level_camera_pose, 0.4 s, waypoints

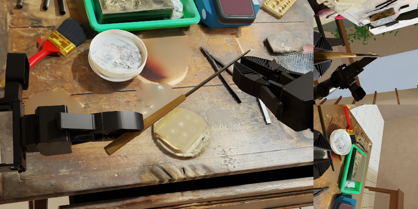R 252 538 479, -59 38 71, 78 4 62, 14. L 87 588 383, 98 -12 15, -8 -96 -28, 14. Camera 730, 16 80 58, 98 -20 0
R563634370441538571578504562014 L522647346598488515492404472014

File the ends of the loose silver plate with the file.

R563634370441538571578504562008 L518649343598488513492404473000
